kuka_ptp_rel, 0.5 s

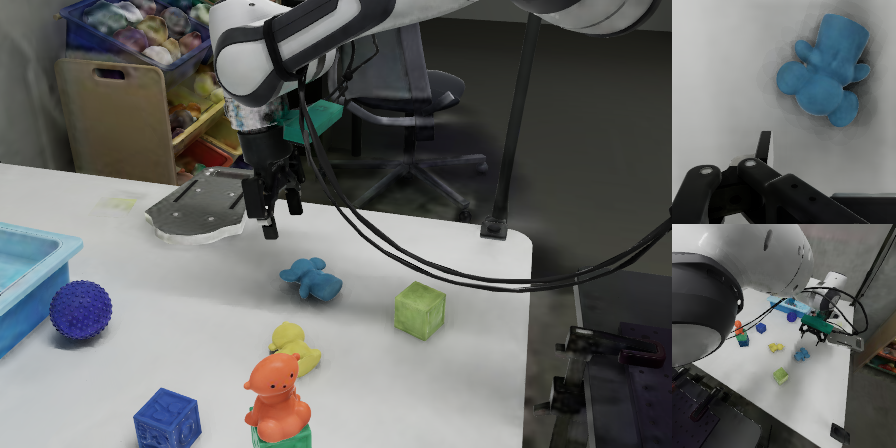R joints -39 69 20 -56 -22 109 -11, 632 -334 98, -21 8 -97, 14 99 5, 87. Camera 333 551 644, 21 -84 -50, -97 -24 0

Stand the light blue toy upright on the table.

PTP_REL {A1 0.53, A2 3.25, A3 -2.86, A4 6.44, A5 6.44, A6 -4.31, A7 14.26}
GRIP(87.9)
